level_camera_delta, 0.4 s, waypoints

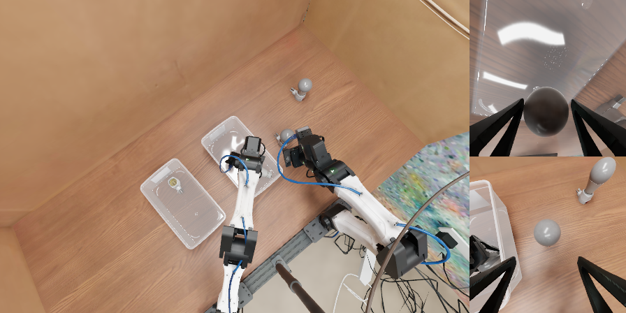R 221 881 256, -20 78 59, 94 -1 34, 93. L 68 991 195, 15 98 14, 37 -19 91, 71. Camera 1026, -1 97 24, 100 1 0

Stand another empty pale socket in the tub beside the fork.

R480542557500500500501 L500500500500500500501
